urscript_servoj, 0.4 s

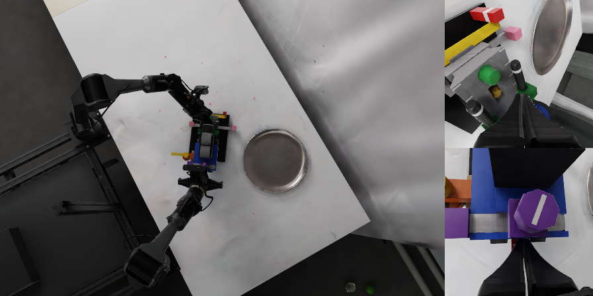R joints 30 96 -45 32 16 -57, 310 -86 84, 41 38 -83, 82 -56 15, 0. L joints -9 114 -72 -68 47 6, 416 77 123, 27 -71 -65, 38 -54 75, 0. Camera 310 -223 1442, 8 14 -99, 88 -48 0
servoj([0.5216, 1.6670, -0.7858, 0.5610, 0.2737, -1.0023]) # right
rq_move(255) # right
servoj([-0.1527, 1.9815, -1.2485, -1.1813, 0.8225, 0.1098]) # left
rq_move(255) # left

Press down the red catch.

servoj([0.5077, 1.5683, -0.7894, 0.4388, 0.3487, -0.9012]) # right
servoj([-0.0887, 1.9257, -1.2675, -1.1200, 0.8583, 0.1518]) # left
rq_move(153) # left
